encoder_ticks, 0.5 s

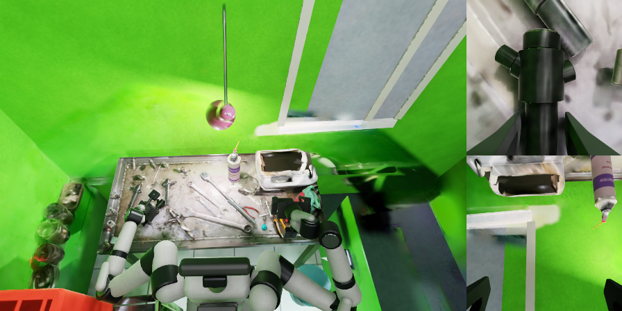R joints 45 71 123 -140 14 -68 -77, 276 -255 417, 80 0 -60, 2 100 3, 89. L joints 20 60 16 -124 17 53 -42, 405 348 16, 37 -25 -89, -55 -83 0, 35. Camera -150 -43 1337, 56 -1 -83, -2 -100 0
2555,2856,3451,450,2209,1280,1172,89,2271,2727,2224,638,2240,2654,1566,35

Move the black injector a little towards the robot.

2555,2856,3451,450,2209,1280,1172,89,2280,2742,2272,599,2265,2699,1551,6
